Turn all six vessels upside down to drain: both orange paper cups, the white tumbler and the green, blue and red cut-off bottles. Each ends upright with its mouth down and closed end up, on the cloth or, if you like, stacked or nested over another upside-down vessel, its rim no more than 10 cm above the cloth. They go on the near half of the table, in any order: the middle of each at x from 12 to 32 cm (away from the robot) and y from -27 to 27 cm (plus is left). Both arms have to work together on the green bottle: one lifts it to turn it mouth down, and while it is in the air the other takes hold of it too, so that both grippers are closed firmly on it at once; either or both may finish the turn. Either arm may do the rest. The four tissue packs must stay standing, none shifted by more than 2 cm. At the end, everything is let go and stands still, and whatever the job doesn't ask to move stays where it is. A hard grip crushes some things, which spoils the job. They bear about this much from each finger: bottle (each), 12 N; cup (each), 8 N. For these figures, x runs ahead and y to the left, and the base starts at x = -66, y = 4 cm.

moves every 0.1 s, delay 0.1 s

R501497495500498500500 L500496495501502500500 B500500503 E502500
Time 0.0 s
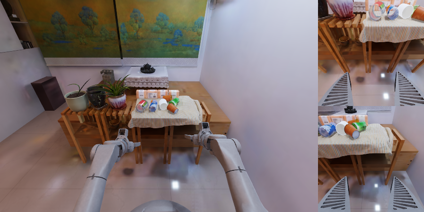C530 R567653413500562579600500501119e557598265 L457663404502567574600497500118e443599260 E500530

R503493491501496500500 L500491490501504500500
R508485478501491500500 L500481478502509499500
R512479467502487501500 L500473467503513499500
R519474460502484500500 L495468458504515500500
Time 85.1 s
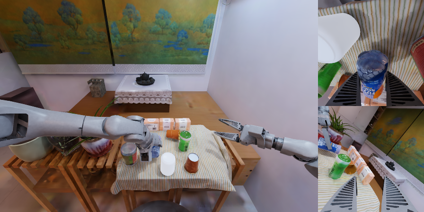C531 R585620395428518567547442566074e621575271 L495647380518582554402517507069e407537309 E500530

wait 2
L501498502500497496500
L502496504500494493500
L503496505498488485500
L505495506497482478500
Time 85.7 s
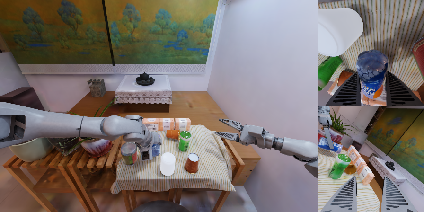C531 R585620395428518567547442566074e621575271 L496644382521581555403525500069e406538308 E500530

L502497506495478474500
L502499504493477472500
L501500505492477472500
L502501504492477472500
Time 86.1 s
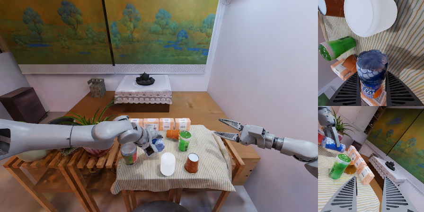C531 R585620395428518567547442566074e621575271 L498641386533574559425559469069e400544301 E500530

L501502503491477473500
L501504501489478474500
L502504501488479474500
L502504500488480475500
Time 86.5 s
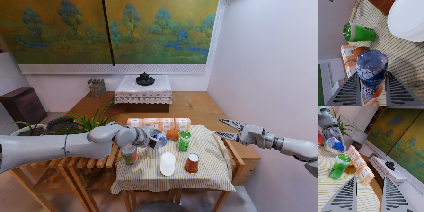C531 R585620395428518567547442566074e621575271 L499639389542566562468575442069e397551295 E500530

L501505499488480476500
L501506500487480476500
L502508499486480476500
L502508499486480476500
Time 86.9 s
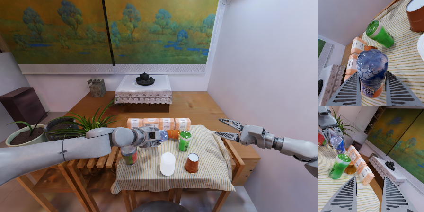C531 R585620395428518567547442566074e621575271 L500637391547560565516567427068e396558289 E500530

L503509498485480476500
L503509497485480476500
L503510497484479477500e508533479
L504510496484479476500e511536477
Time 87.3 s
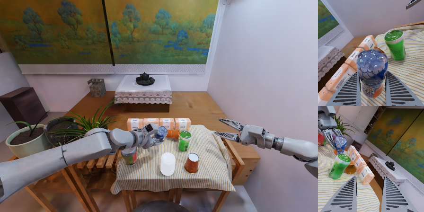C531 R585620395428518567547442566074e621575271 L501637392549555568558538428068e397567283 E500530

L506516492483479476500
L506516494484479476500
L505521496491487486500
L503527496497496496500
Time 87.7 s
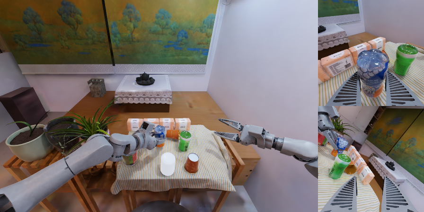C531 R585620395428518567547442566074e621575271 L503641392547553571583501444068e402579275 E500530

L500518499
L500509500
L500504500
hold
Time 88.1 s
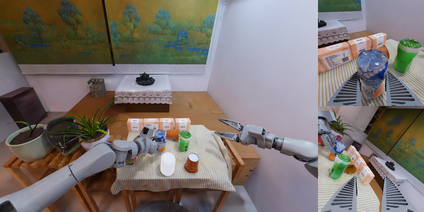C531 R585620395428518567547442566074e621575271 L503647391546553571584498446068e404582273 E500530

hold
hold
L500501501500500500514
L500500500500500500514
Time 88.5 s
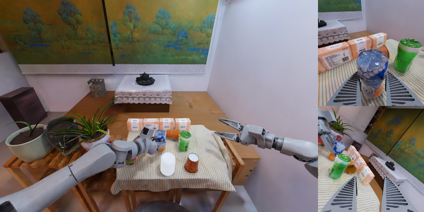C531 R585620395428518567547442566074e621575271 L503647391546553571584498446070e404582273 E500530

L500500500500500500509
hold
hold
hold
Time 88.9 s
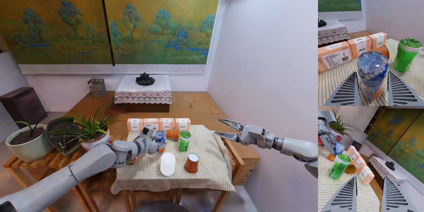C531 R585620395428518567547442566074e621575271 L503647391546553571584498446080e403582273 E500530

hold
L497495496
L494491491
L491483487500503501500
L490477485499505502500
L495469493499514505500
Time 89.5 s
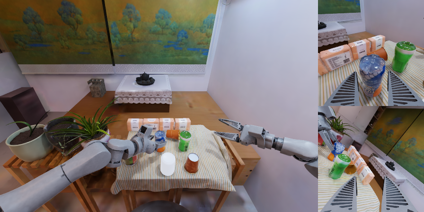C531 R585620395428518567547442566074e621575271 L501641388548553570583499444080e400578272 E500530

L502466501500522508500
L504463515503524509500
L505465522505524510500
L510467528508523513500
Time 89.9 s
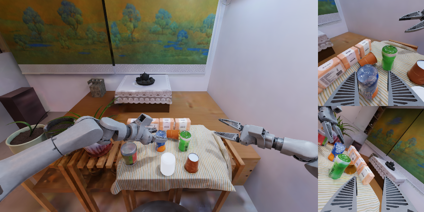C531 R585620395428518567547442566074e621575271 L504630387562559552561506421080e396565282 E500530

L515468531511523514500
L523473531512523516500
L526481531513522519500
L529491527511520523500
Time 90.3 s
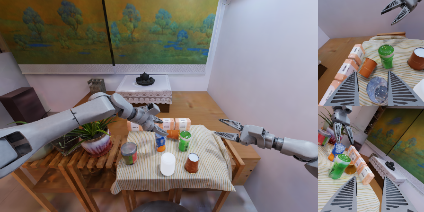C531 R585620395428518567547442566074e621575271 L510625396562569537526527407080e404552301 E500530

L529500524510517526500
L527509521508513527500
L524516518506510527500
L520516515503506520500
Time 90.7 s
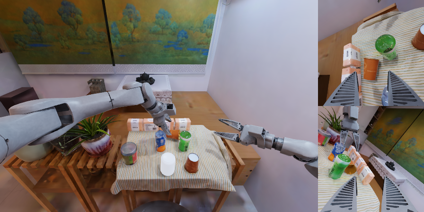C531 R585620395428518567547442566074e621575271 L519632403539586533490539409080e425541318 E500530

L517514513502503514500
L510512508501501507500
L509507504500501502500
L503504503
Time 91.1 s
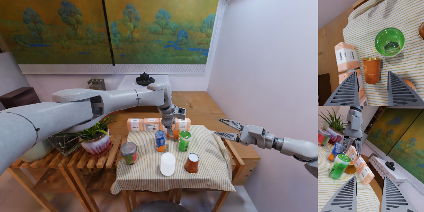C531 R585620395428518567547442566074e621575271 L523639408524591533480538410080e445537323 E500530

L502501500
hold
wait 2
L501506502500500500494
L503513504500500500494
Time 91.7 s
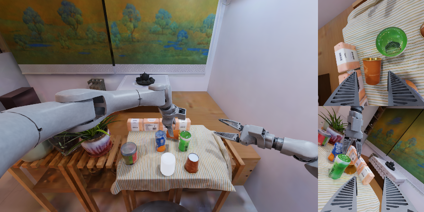C531 R585620395428518567547442566074e621575271 L524640408524591533479538410079e447537324 E500530

L507525509
L510533512
L509530510
L509525507
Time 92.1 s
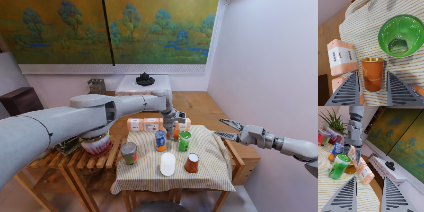C531 R585620395428518567547442566074e621575271 L526649412524591533479538410075e455540323 E500530

L507516504
L505509501
L502503502
L501501502
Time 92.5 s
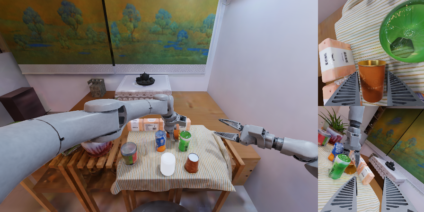C531 R585620395428518567547442566074e621575271 L527655414524592532479537410075e464543321 E500530

hold
hold
hold
hold
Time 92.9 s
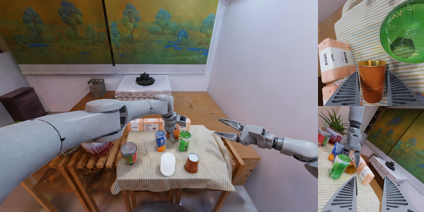C531 R585620395428518567547442566074e621575271 L528655414524591532479537410075e464543321 E500530

hold
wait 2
L500500500500499500489
L500500500500499500489
L500500500500499500495
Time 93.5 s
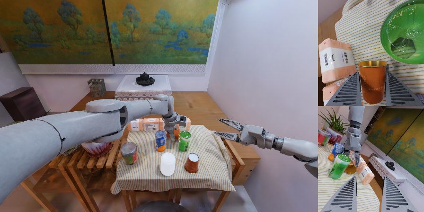C531 R585620395428518567547442566074e621575271 L528656414524591533479538410067e464543321 E500530

hold
hold
hold
hold
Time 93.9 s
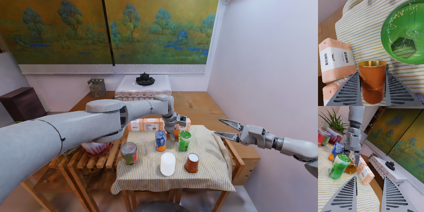C531 R585620395428518567547442566074e621575271 L528656414524591533480538410066e465543321 E500530

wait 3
L500500499500500500505
L500500499500500500505
hold
hold
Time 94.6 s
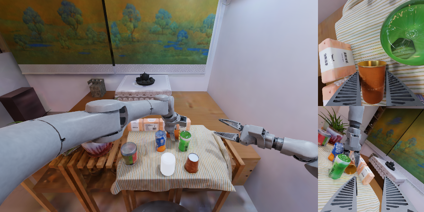C531 R585620395428518567547442566074e621575271 L528656414524591533480538410068e464543321 E500530

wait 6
L500499500500500500494
L500499500500500500494
hold
hold
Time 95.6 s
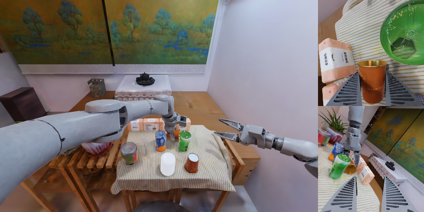C531 R585620395428518567547442566074e621575271 L528656414524591533480538410066e464543321 E500530

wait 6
L499497500
L499494499
L498485497
L497478496
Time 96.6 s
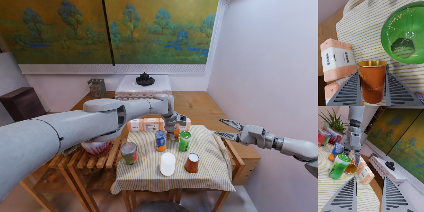C531 R585620395428518567547442566074e621575271 L528654414524591533480538410066e462542322 E500530

L496479498
L496484498
L498491498
L499497499
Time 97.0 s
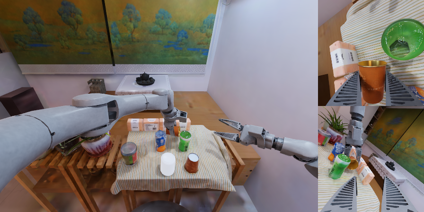C531 R585620395428518567547442566074e621575271 L527646413524591533480538410066e456539323 E500530

hold
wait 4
L499493499
L498487497
L493472494
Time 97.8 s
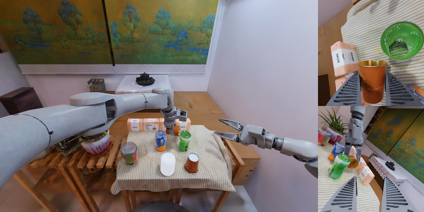C531 R585620395428518567547442566074e621575271 L526645412524591533480538410066e453538323 E500530

L488460491
L481454488
L477454484501501500500
L477464483507505496500
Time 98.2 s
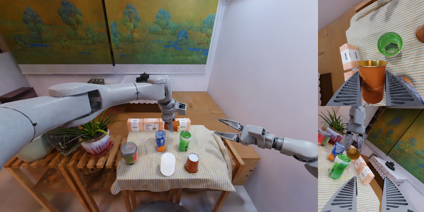C531 R585620395428518567547442566074e621575271 L522629406524591532479537410066e440533323 E500530

L478473485512509493500
L476485483517512492500
L478489482522515490500
L479495477525518491500e429523448
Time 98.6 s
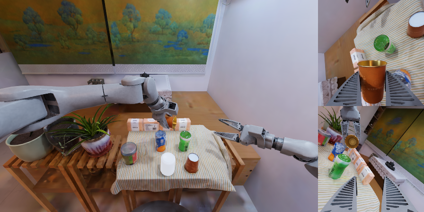C531 R585620395428518567547442566074e621575271 L515617399539580546472558423066e415533314 E500530

L478498476527518493500
L479504472527517496500
L479507472527515498500
L481508473526513501500
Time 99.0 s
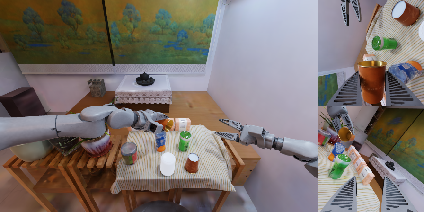C531 R585620395428518567547442566074e621575271 L508614391558553562462585463066e393540294 E500530

L482510473526511504500
L485511474526509506500
L486513474525507507500
L485513477524504509500
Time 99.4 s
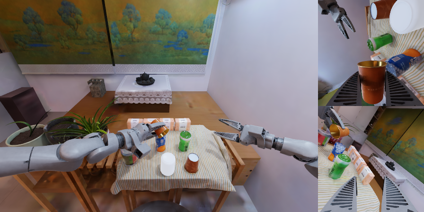C531 R585620395428518567547442566074e621575271 L502616381566531569453588506066e387545283 E500530

L484515479524501512500
L486515480523499513500
L488516480521498513500
L489517481519496514500
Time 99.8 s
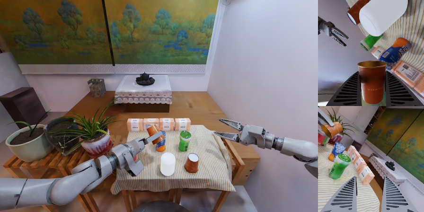C531 R585620395428518567547442566074e621575271 L497620373563517576438569536066e388554278 E500530

L490518482518495515500
L491518483516494515500
L492518484514493515500e512530490
L493520483513492515500e513530488
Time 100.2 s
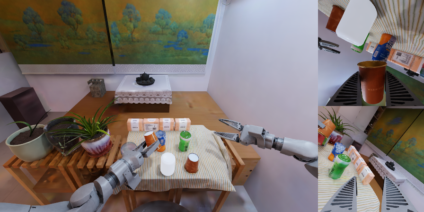C531 R585620395428518567547442566074e621575271 L493625367553508584421541546066e392565277 E500530

L493525480512491516500
L493529480512489518500
L493534479512488520500
L496545480507493513500
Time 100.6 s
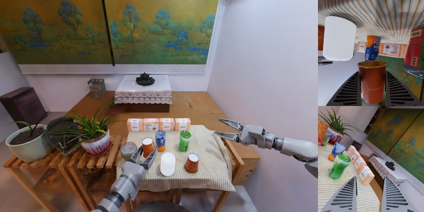C531 R585620395428518567547442566074e621575271 L489632361538502592408511538065e398577273 E500530

L498552483502498506500
L500541490
L502531495
L504517497
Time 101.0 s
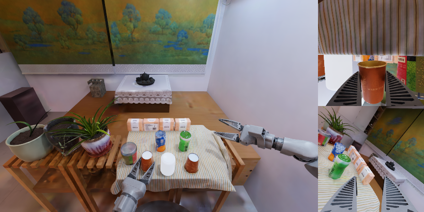C531 R585620395428518567547442566074e621575271 L487649357533502594406500533065e408588270 E500530

L504510497
L503504498
L502502499
L502501499
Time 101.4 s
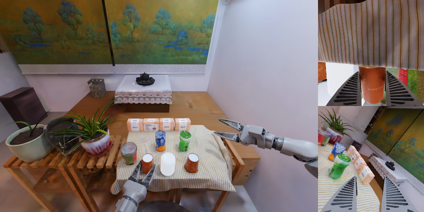C531 R585620395428518567547442566074e621575271 L487653356534501594406500534065e411590270 E500530

L502501499
L502501499
L501501499
hold
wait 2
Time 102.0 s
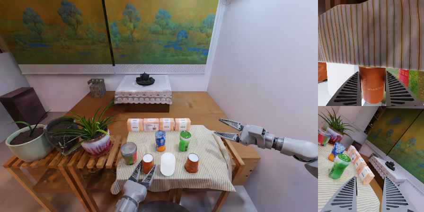C531 R585620395428518567547442566074e621575271 L488653356534501594406500534065e411590270 E500530

L500500499500500500518
L500500500500500500518
L500500500500500500511
hold
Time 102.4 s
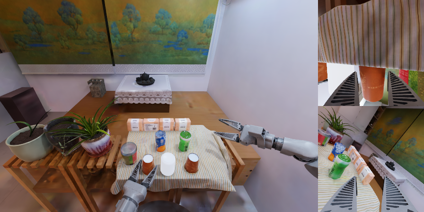C531 R585620395428518567547442566074e621575271 L488653356534502594406500534080e411590270 E500530

hold
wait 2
L499499496
L497499492
L494498482
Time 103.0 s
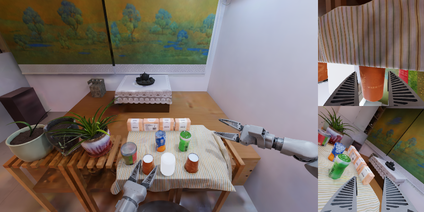C531 R585620395428518567547442566074e621575271 L487653355534502594406501534081e410590269 E500530

L491497474
L488498469
L486498466
L488499471
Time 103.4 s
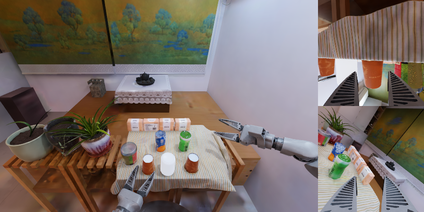C531 R585620395428518567547442566074e621575271 L484652345534501594406500534081e407589264 E500530

L491499477e490499478
L494499485e492499480
L498505482
L500501491
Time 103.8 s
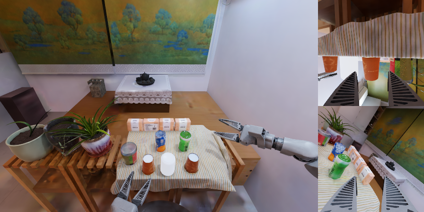C531 R585620395428518567547442566074e621575271 L481652338534501594406500534081e404589258 E500530

L501499497
L501498499
hold
hold
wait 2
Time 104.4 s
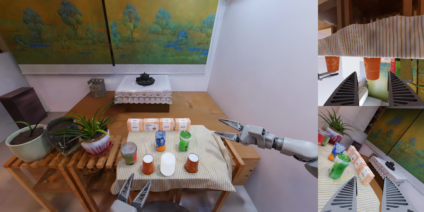C531 R585620395428518567547442566074e621575271 L481652336534502594406501534081e404589257 E500530

hold
hold
hold
hold
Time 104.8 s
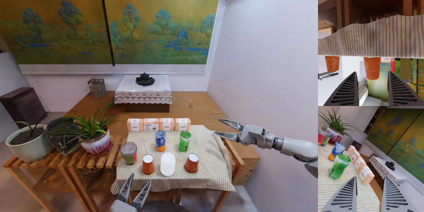C531 R585620395428518567547442566074e621575271 L481651336534502594406501534081e404589257 E500530

hold
hold
hold
hold
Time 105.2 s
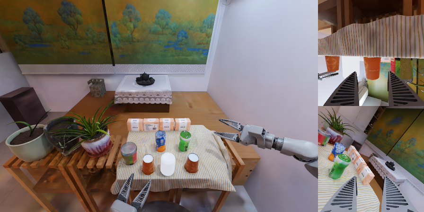C531 R585620395428518567547442566074e621575271 L481651336534501594406501534081e404589257 E500530

hold
hold
hold
hold
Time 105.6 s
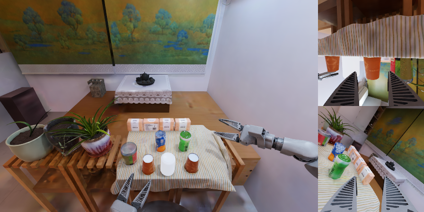C531 R585620395428518567547442566074e621575271 L481652336534502594406501534081e404589257 E500530

done
